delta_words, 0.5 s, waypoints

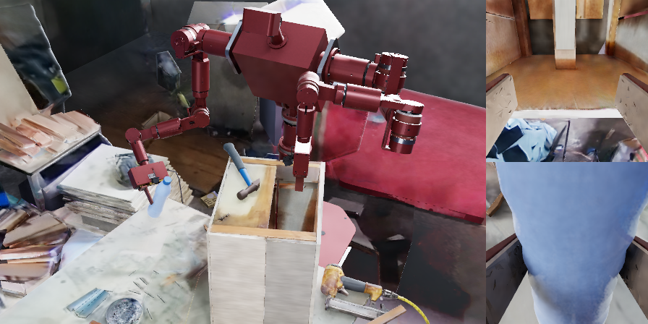R -330 1331 1690, 39 60 -70, -81 -14 -58, 53. L 170 975 1329, -1 100 0, 15 1 99, 64. Camera 1450, 0 56 83, 100 0 0

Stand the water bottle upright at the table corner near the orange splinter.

R left 9 down 6 away 68 tipnear 19 cw 22 tipright 16 close 40 L close 1
